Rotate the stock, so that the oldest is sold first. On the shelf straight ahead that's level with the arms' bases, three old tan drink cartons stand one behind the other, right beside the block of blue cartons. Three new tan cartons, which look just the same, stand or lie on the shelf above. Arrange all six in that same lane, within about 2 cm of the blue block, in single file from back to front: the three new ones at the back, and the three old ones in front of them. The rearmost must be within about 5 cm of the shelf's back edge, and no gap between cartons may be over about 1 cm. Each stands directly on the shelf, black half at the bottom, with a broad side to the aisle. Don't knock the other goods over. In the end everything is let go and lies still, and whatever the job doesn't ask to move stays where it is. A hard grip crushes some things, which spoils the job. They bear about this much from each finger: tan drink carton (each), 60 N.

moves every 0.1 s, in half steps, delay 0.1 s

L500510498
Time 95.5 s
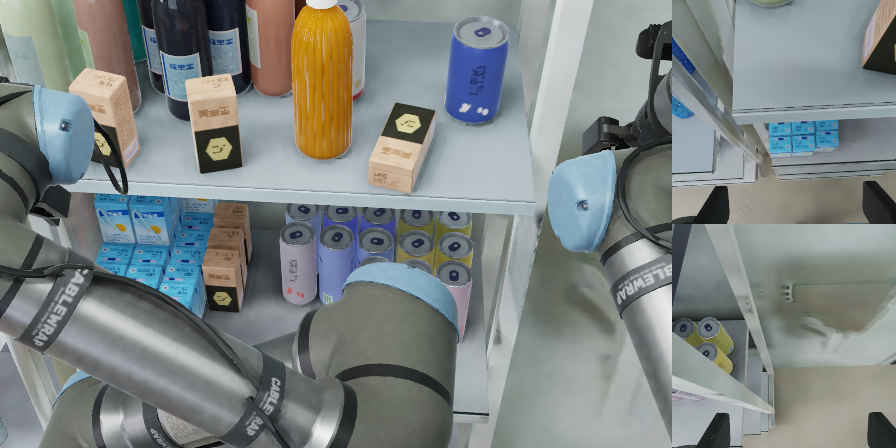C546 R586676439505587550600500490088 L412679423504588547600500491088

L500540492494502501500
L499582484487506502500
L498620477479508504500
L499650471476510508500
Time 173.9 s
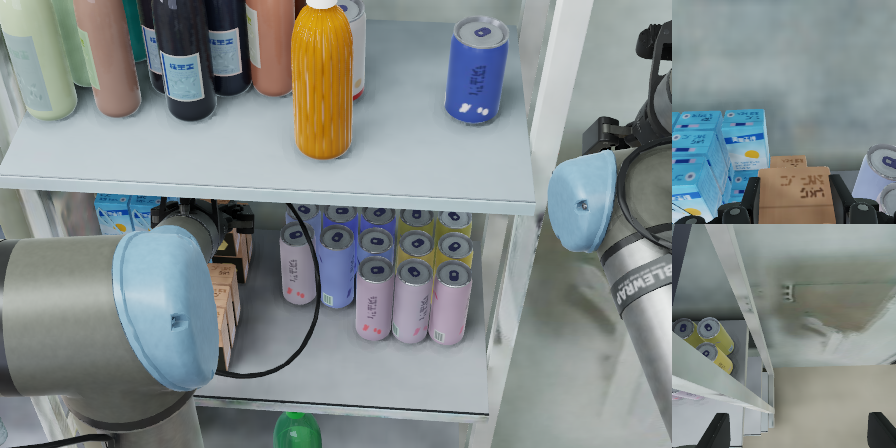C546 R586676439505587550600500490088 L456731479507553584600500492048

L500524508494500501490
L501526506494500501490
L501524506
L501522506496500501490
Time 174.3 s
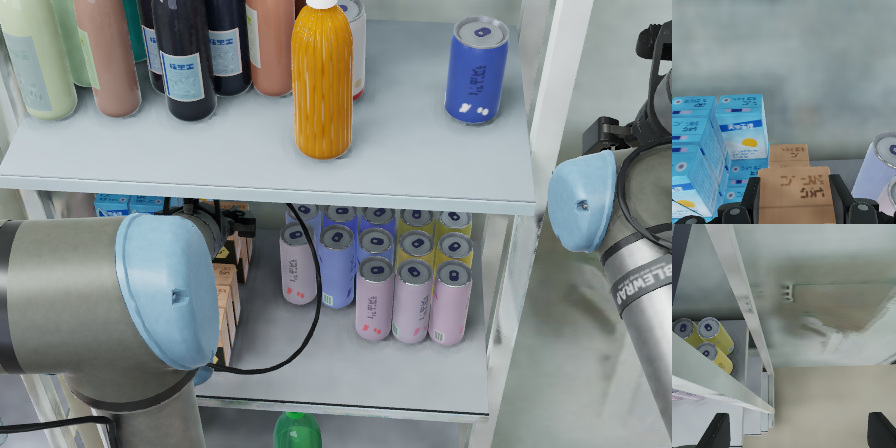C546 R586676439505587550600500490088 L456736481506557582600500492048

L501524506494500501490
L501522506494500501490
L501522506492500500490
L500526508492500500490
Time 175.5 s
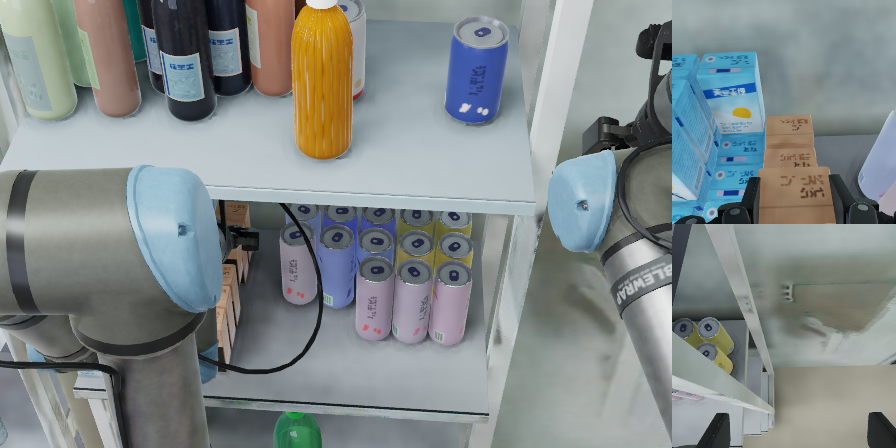C546 R586676439505587550600500490088 L456749483506564577600500492048

L498526500
L498524500
L498522500
L496524499
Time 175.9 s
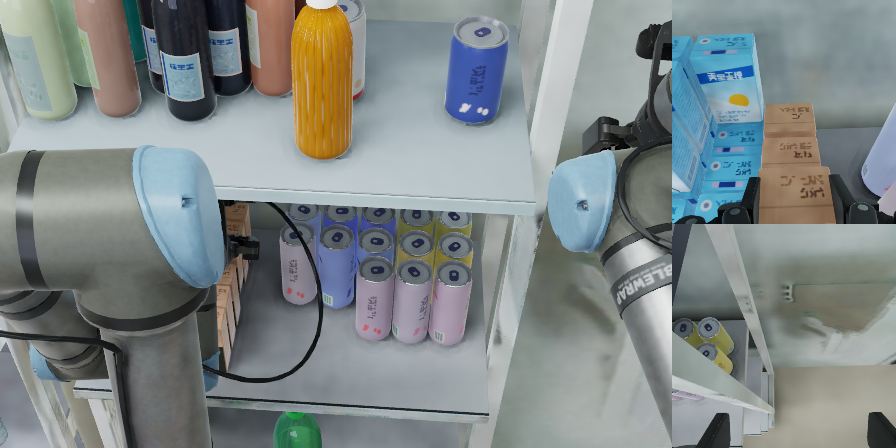C546 R586676439505587550600500490088 L456753483506564577600500492048

L498524500
L498520500
L500518500
L500518500
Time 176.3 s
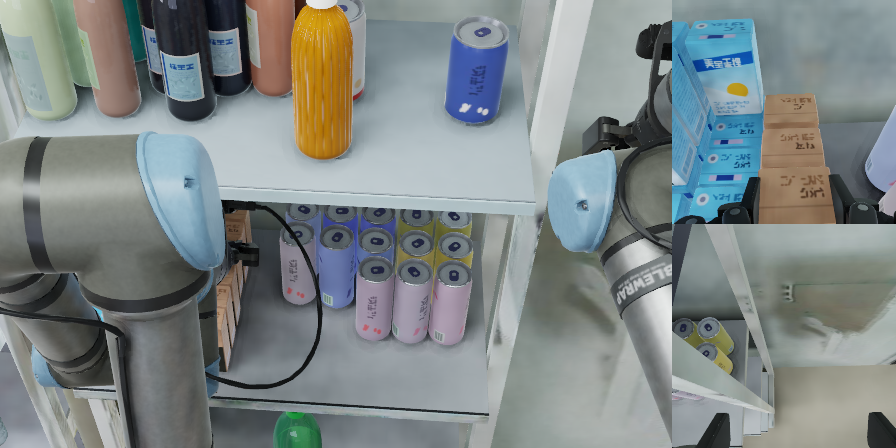C546 R586676439505587550600500490088 L456756483506564577600500492048

L498516500
L498508500
L500506500
L500502500500500500518
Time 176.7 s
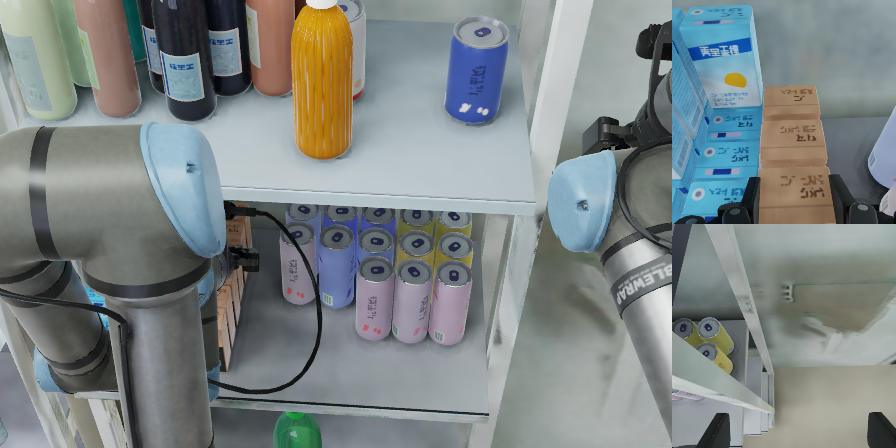C546 R586676439505587550600500490088 L456759483506564577600500492048

L500502500500500500518
L500502500498500500518
L500502500498500500509
L499496496
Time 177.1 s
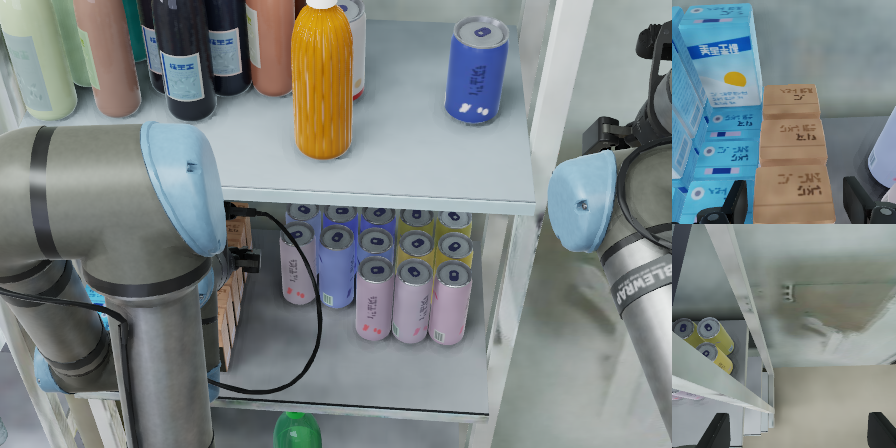C546 R586676439505587550600500490088 L456759483506564576600500492066

L499492494
L498482487
L499478485
L498472481
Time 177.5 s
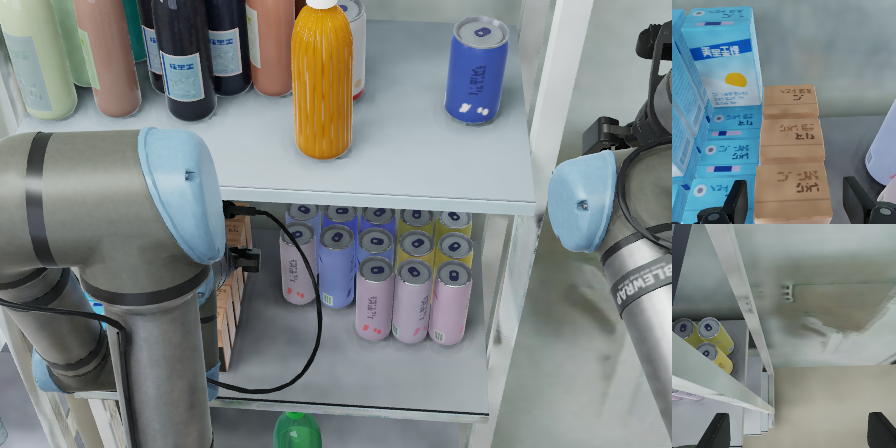C546 R586676439505587550600500490088 L456757482506565576600500492066

L498474481
L497478483
L498488491
L498496498
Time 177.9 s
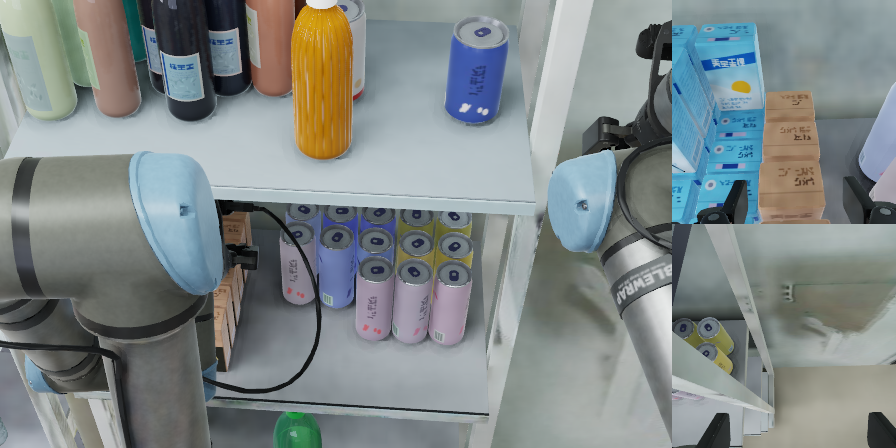C546 R586676439505587550600500490088 L456753479506565576600500492066

hold
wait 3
L501496494
L507486477498500500500
L514474450494500499500
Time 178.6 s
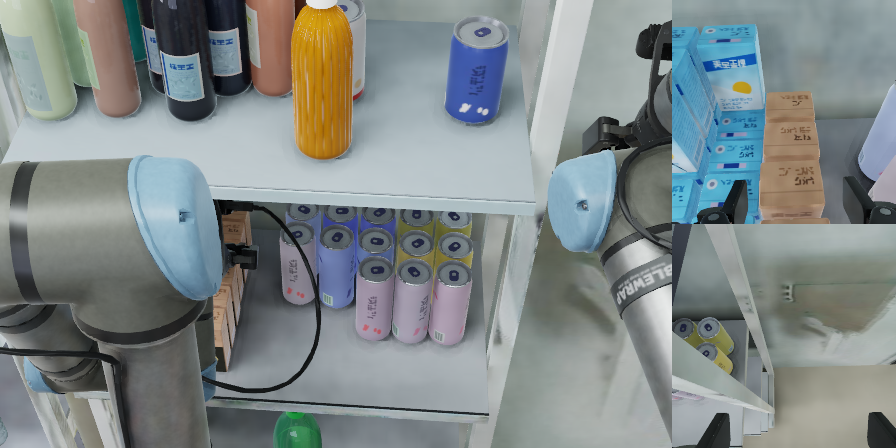C546 R586676439505587550600500490088 L456752478506565576600500492066

L523464425490500500500
L524464407488500500500
L522470394487500502500
L517480391487500502500
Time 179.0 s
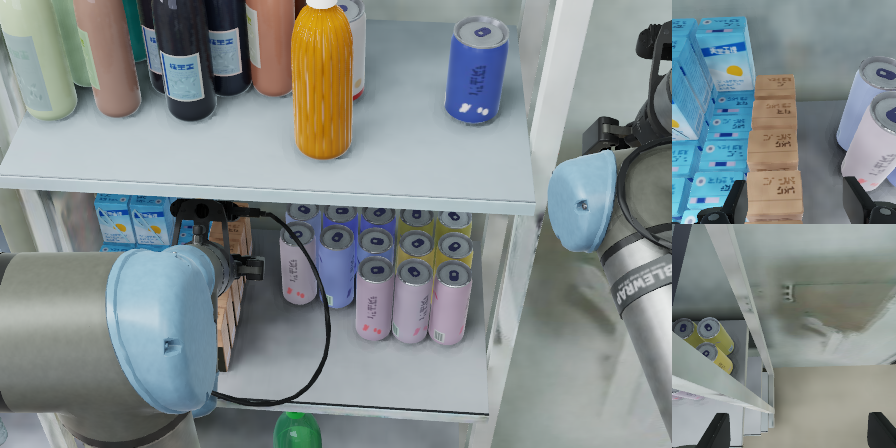C546 R586676439505587550600500490088 L459746464506569572600500492066

L513488399489500502500
L510496418492500500500
L506500446
L503502474
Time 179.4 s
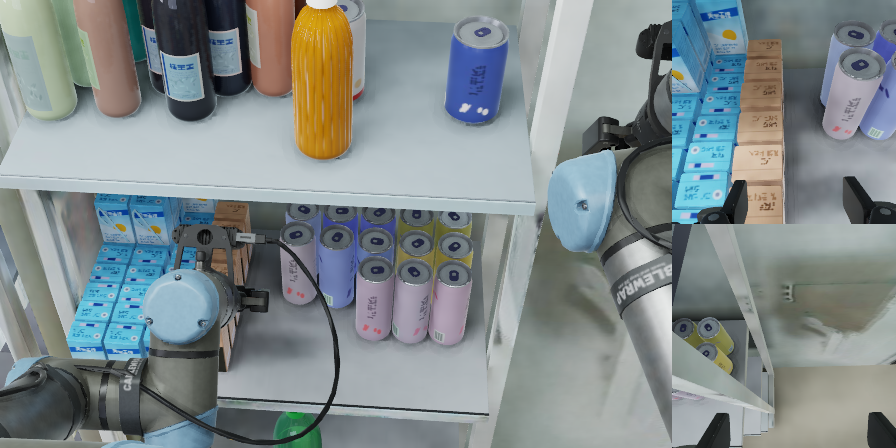C546 R586676439505587550600500490088 L461744448505574568600500492066

L502502492
hold
hold
hold
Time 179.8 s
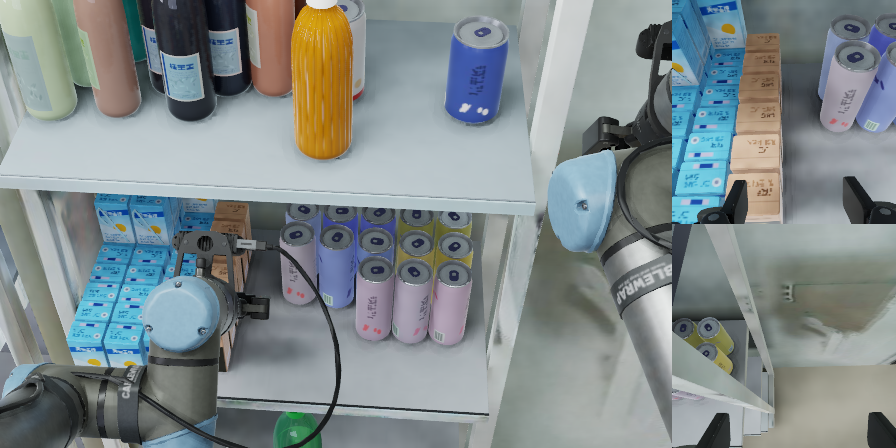C546 R586676439505587550600500490088 L462744446505574567600500492066

hold
hold
hold
hold
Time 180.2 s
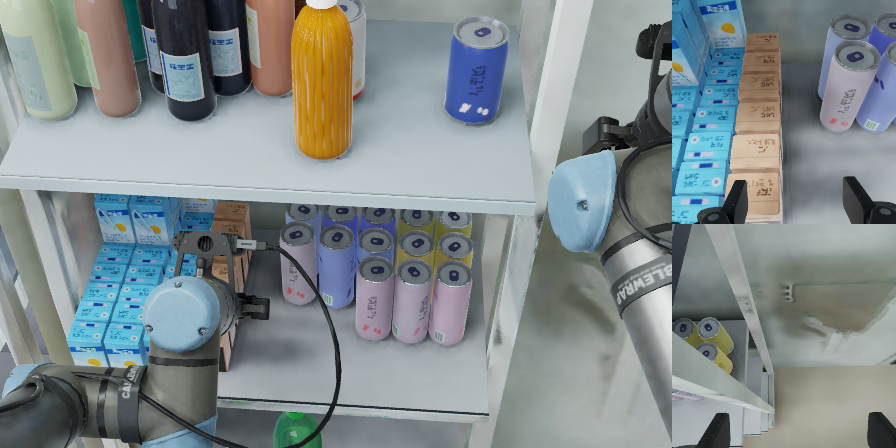C546 R586676439505587550600500490088 L462744446505574567600500492066

hold
hold
hold
hold
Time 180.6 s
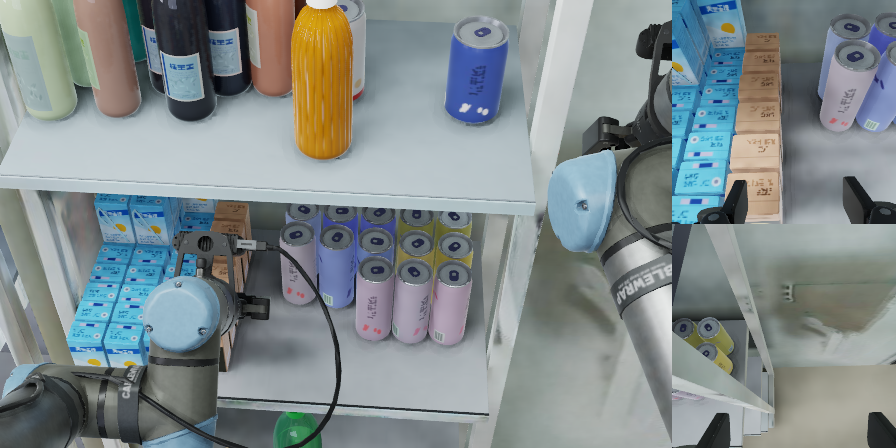C546 R586676439505587550600500490088 L462744445505574567600500492066

hold
hold
hold
hold
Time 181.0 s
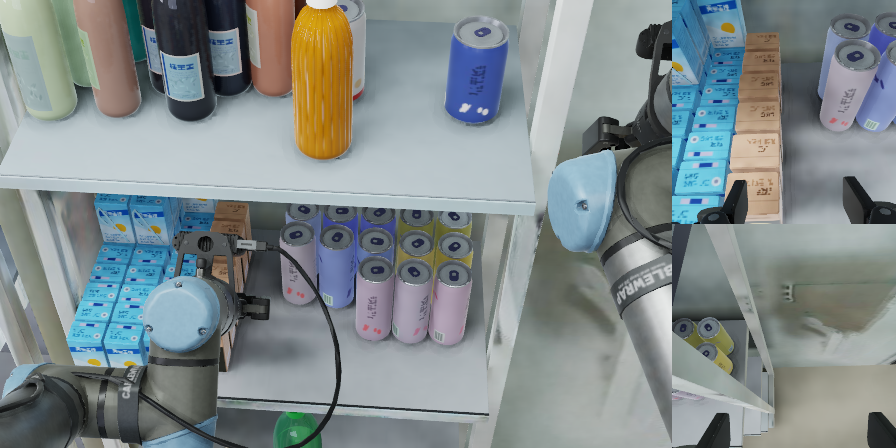C546 R586676439505587550600500490088 L462744445505574567600500492066

done
